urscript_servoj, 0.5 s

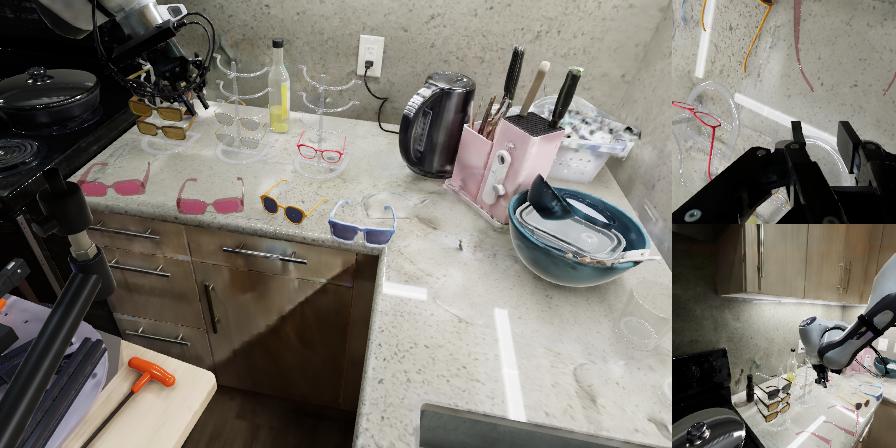R joints 14 28 -9 -110 -34 133 8, 628 -31 190, 5 -48 -87, -39 80 -46, 30. Camera -165 -603 613, 75 22 -63, 32 -95 5
servoj([0.2488, 0.4921, -0.1651, -1.9154, -0.5970, 2.3165, 0.1449])
rq_move(168)

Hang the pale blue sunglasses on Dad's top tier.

servoj([0.1278, 0.4489, -0.2088, -2.0031, -0.4827, 2.4343, 0.2187])
